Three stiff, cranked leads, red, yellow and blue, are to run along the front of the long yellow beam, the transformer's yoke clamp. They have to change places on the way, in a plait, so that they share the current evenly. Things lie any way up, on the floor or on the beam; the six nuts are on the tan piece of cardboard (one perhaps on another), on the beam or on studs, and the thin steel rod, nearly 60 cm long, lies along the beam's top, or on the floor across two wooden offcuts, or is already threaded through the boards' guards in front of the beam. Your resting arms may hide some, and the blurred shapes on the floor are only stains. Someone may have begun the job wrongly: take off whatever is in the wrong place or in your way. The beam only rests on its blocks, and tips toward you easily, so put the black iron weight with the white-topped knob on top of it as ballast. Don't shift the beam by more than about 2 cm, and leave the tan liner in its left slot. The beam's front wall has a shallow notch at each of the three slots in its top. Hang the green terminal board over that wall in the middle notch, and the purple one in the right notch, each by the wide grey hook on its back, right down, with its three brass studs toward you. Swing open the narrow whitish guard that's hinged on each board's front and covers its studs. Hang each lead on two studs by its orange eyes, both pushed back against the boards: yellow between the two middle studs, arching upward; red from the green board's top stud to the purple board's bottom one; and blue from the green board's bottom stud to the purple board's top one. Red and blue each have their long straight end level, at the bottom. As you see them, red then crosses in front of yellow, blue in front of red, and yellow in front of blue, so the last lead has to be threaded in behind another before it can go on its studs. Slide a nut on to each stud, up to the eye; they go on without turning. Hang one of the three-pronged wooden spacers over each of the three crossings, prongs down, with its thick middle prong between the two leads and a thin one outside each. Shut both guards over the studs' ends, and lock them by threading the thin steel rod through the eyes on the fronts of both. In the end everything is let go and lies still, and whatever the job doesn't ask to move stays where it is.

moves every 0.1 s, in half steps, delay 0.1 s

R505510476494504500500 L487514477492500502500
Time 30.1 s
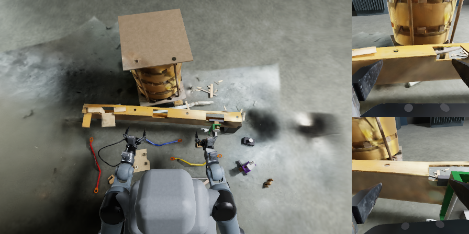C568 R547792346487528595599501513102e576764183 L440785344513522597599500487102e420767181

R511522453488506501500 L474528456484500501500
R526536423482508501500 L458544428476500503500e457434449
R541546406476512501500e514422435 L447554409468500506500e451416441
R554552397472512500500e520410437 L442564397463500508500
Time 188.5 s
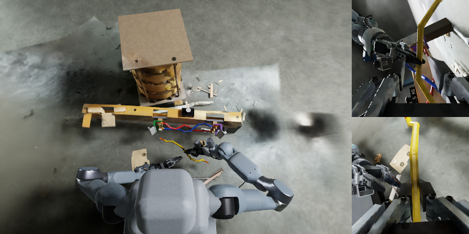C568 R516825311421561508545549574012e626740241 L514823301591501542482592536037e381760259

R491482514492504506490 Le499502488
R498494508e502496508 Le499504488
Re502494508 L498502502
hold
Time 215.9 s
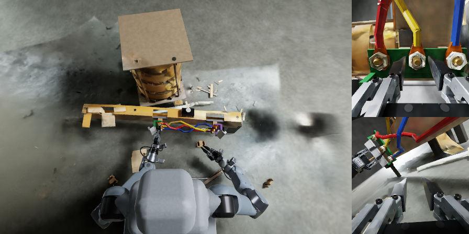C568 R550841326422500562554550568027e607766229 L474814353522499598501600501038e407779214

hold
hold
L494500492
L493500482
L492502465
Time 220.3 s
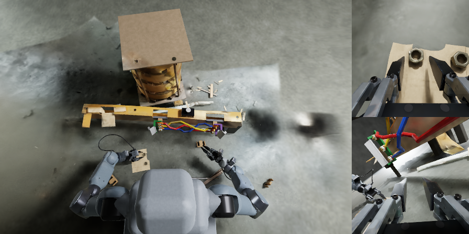C568 R550841326421500562554550568027e607766229 L437881314560577522534500406039e384767227

L504506504500500500472
L498502502500500500472
L500500502500500498481
L502500500500500498487
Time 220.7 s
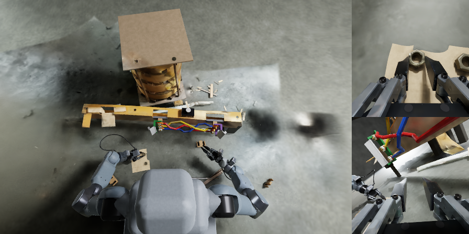C568 R550841326421500562554550568027e607766229 L438883315560577522535499406025e386769228

L500500500500500500487
L500500500500500500487
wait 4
L500484500
L500470500
L498462500
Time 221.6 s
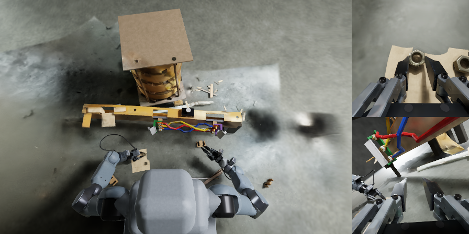C568 R550841326421500562554550568027e607766229 L438881315560577521535499406025e385768228

L498460500
L498476500
L498490500
hold
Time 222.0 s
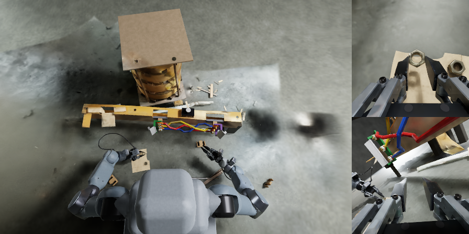C568 R550841326421500562554550568027e607766229 L438876315560577522535499406025e383766226

L496500498
L494500500
L496500500
L496500500
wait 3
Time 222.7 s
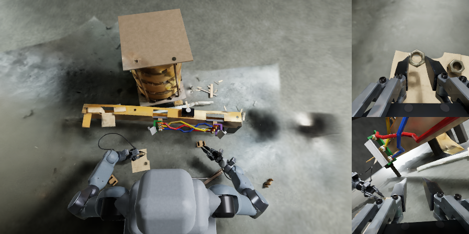C568 R550841326421500562554550568027e607765229 L438876315560577522534499406025e383765226

hold
R525506487496498494500 L526488503508502502490
R549512477493496486500 L550476509516504505490
R586522461486494473540 L591458515526510505490
R603524452482492467540 L615450521532512508490
R613526442478490463540 L637440520536514506490
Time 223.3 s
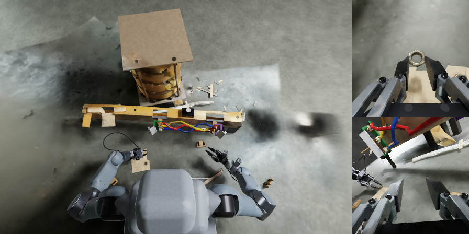C568 R562844320421515559558547566048e614758228 L448871318556577530531514406025e383765222

R614528440476488461533 L639436520540516506490
R616526438476488459521e548416495 L639436518540516508490
R618526441476488459510e540420498 L639436518540514508490
R619524445476490459500 L641434520540516506490
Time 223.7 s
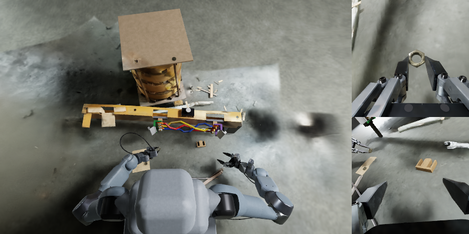C568 R586851308426547548566540564089e626740227 L473859324554571546519543412025e389769219

R621524445476488457500 L637436520540516508490
R620524441476488457500 L635434526542514508490
R618526441474488456500 L637434522542516508490
R618526439474488456500 L635436522542516508490
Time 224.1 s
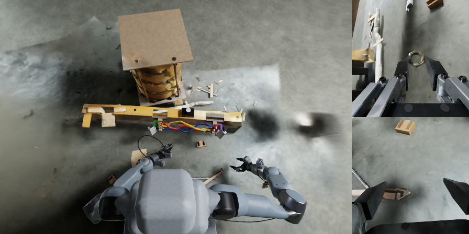C568 R612857297442575532572529563090e632724231 L499848328554560559505568427025e399776221

R619524443476488457500 L633436524542516508490
R620524441474488456500 L631442521541514510490
R619522447476490459500 L631442523541514510490
R621520451478490459500 L633442522539516510490
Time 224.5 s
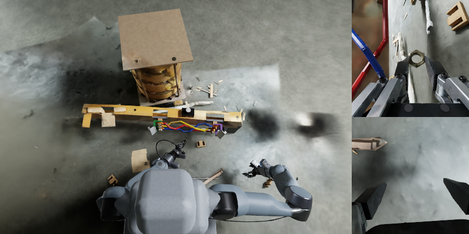C568 R638863283468594511574517565090e634717234 L525835333556544570492587451025e411783228

R623520449478490459500 L627442523539514510490
R623520451478490461500 L627442523539514510490
R619524453480492461500 L629444521537514510490
R605522458484494467500 L615450521533512510490
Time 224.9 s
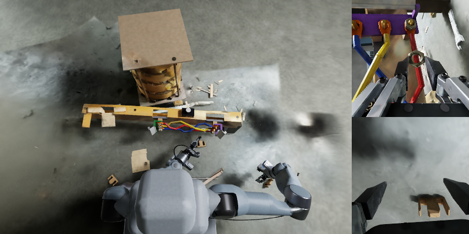C568 R664868271498600493572506569090e633719235 L550823338560528575481596479025e426788238

R592518463486494473500 L601456518530512508490e560500568
R572512474489496479500 L573468514522508507490e543496557
R551508481493498486500 L555474511516506505490
R527504491496500492500 L532486504508504502490
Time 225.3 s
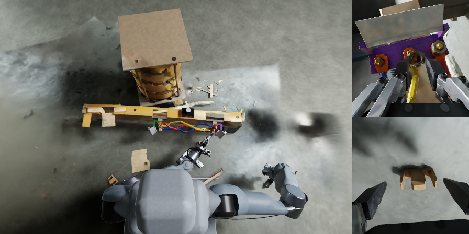C568 R681872264516597484569501572090e632726235 L568815341564518575475597498025e437788249

R508500498e496508492 L512492501
L504496500
L504494500
L504494500
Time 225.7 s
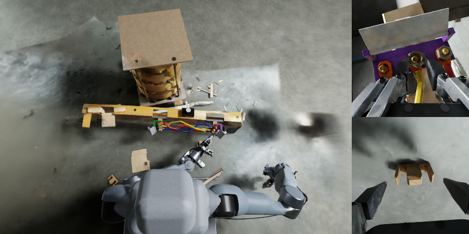C568 R684872263519597483569499572090e631728235 L570815342564517575474597500025e439788251

L504494500
L504496500
L502496500
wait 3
L504500506
L505502512
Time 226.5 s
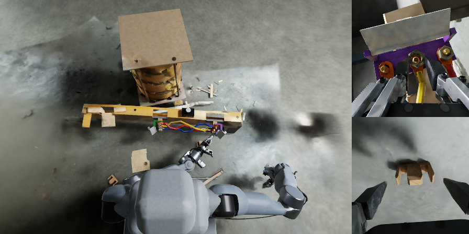C568 R684872263518597483569499572090e631728235 L571814342565516575474597501025e440788251

L505504518
L501504522
L499502516
L499502514
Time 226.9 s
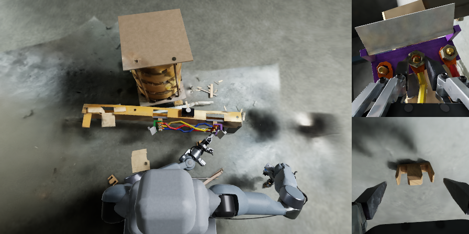C568 R684872263518597483569499572090e631728235 L571814345565516575474597501025e441788253

L501502512e497496522
L501500516e497494526
L501500514
L499502514
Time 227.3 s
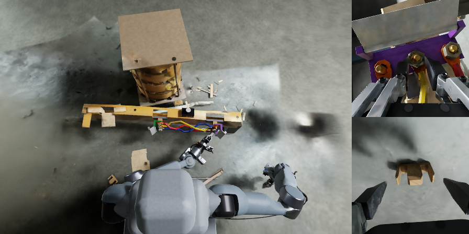C568 R684872263518597483569499572090e631728235 L572814348565516575474597501025e441787256

L499502510
L499502510
L499502510
L498502508
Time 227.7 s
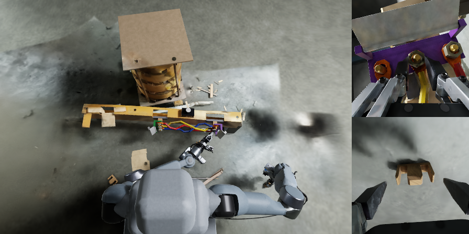C568 R684872263518597483569499572090e631728235 L572814348565516574474597502025e441787257

L498502508
L498502508
L498502508
L498502508
L498502508
L498502508
L498502508
L498502508
L498502508
L498502508
L500502506500500500516
L500500504500500500516
L498500502500500500512
hold
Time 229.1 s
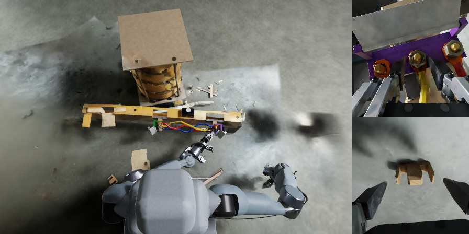C568 R684872263518597483569499572090e631728235 L572814349565516574474597502037e441787257

hold
L498504500
L492502492
L485500483
L476500473
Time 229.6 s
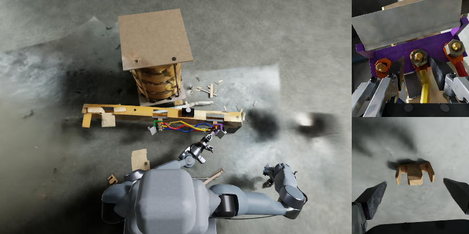C568 R684872263518597483569499572090e631728235 L571813348565515574475597502039e440787257

L472498464
L480498473
L489498481
L494500492
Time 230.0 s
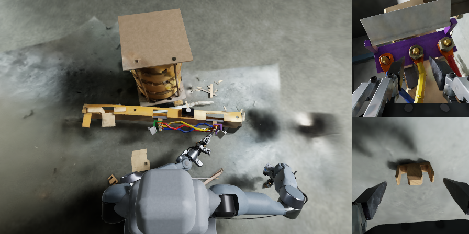C568 R684872263518597483569499572090e631728235 L567813343565515574475597502039e435787253

L496504496
L473516488490496497500
L447526479484492495500
L414542467474488493500
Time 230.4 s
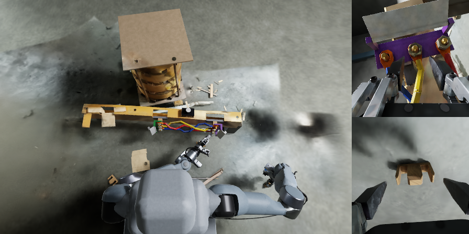C568 R684872263518597483569499572090e631728235 L563814341564517575476597498039e431787251

L396548458467486488500
L382550455465484486500
L382548453463484484500
L380550453461484484500
